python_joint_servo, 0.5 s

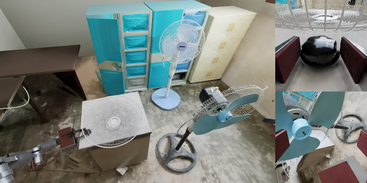R joints 62 -28 -56 -97 94 57 29, 387 -642 312, 67 30 -68, -44 -59 -68, 84. L joints -109 -71 143 -8 13 -78 -27, 526 383 20, 50 -85 -20, -86 -50 -1, 47. Torso joints 72. Base. Camera 62 3 886, 71 0 -70, 0 -100 0
right.servo_j([1.080, -0.484, -0.970, -1.694, 1.644, 1.001, 0.505])
right.gripper.move(0.084)
left.servo_j([-1.909, -1.242, 2.500, -0.146, 0.233, -1.366, -0.477])
left.gripper.move(0.047)
torso.move(0.072)
base.move(0.000, 0.000, 0.000)

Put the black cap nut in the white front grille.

left.servo_j([-1.911, -1.253, 2.481, -0.137, 0.252, -1.371, -0.478])
left.gripper.move(0.058)
base.move(0.000, 0.000, -0.001)
